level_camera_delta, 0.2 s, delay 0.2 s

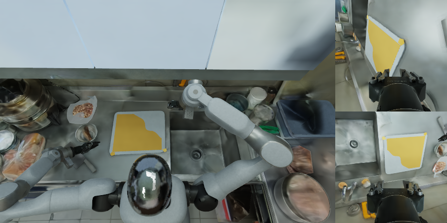R 53 850 531, -25 91 35, -97 -26 0, 60. L -453 1187 448, 60 61 52, -55 78 -29, 33. Camera 1279, 2 86 52, 100 -2 0

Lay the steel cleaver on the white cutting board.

R500500500 L494475463464467516508
